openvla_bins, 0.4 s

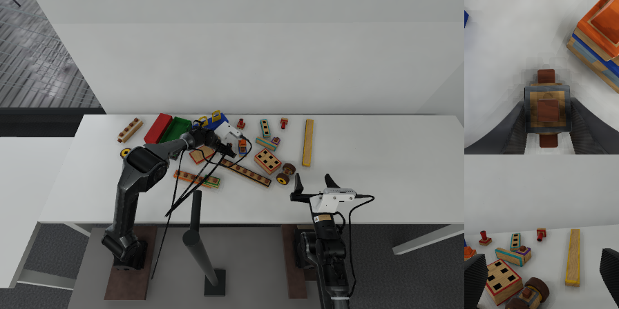R 256 76 776, -1 -79 61, 100 2 4, 92. L -30 -25 1046, 33 18 93, 75 55 -37, 31. Camera 889, 0 -54 -84

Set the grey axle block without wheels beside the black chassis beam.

128 128 128 128 128 128 255 130 124 106 128 130 131 0
